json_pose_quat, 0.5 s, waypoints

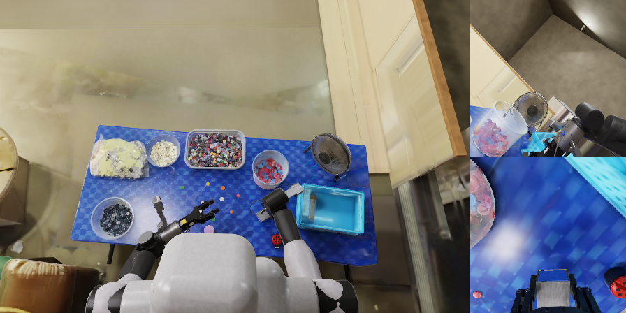R 305 -182 52, 1 2 -100, -87 -50 -2, 42. L 296 44 229, 50 -86 8, -64 -30 70, 62. Camera 58 -22 1419, 34 -2 -94, -2 -100 1
{"right": {"position": [0.305, -0.182, 0.052], "rotation": [0.009, -0.866, 0.499, 0.000], "gripper": 0.042}, "left": {"position": [0.296, 0.044, 0.229], "rotation": [0.584, 0.671, -0.090, 0.448], "gripper": 0.062}}

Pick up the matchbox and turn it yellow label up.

{"right": {"position": [0.380, -0.080, 0.199], "rotation": [0.287, -0.921, 0.258, -0.049], "gripper": 0.000}}
